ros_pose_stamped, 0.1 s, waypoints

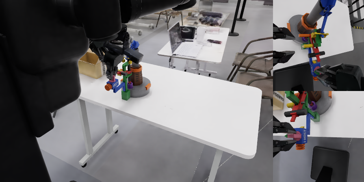R 292 26 195, 0 24 -97, -99 -10 -3, 19. L 396 134 208, 6 -59 -80, -100 2 -9, 32. Camera -345 -555 631, 70 48 -52, 56 -83 -1
right_pose: {position: {x: 0.2919, y: 0.0255, z: 0.1952}, orientation: {x: -0.737, y: 0.664, z: 0.082, w: 0.092}}
right_gripper: {position: 0.0188}
left_pose: {position: {x: 0.3965, y: 0.1337, z: 0.2082}, orientation: {x: 0.653, y: -0.690, z: 0.247, w: 0.191}}
left_gripper: {position: 0.0319}

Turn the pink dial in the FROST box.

right_pose: {position: {x: 0.2932, y: 0.0172, z: 0.2352}, orientation: {x: -0.735, y: 0.666, z: 0.083, w: 0.095}}
right_gripper: {position: 0.0193}
left_pose: {position: {x: 0.3967, y: 0.1336, z: 0.2087}, orientation: {x: 0.653, y: -0.690, z: 0.247, w: 0.190}}
left_gripper: {position: 0.0321}
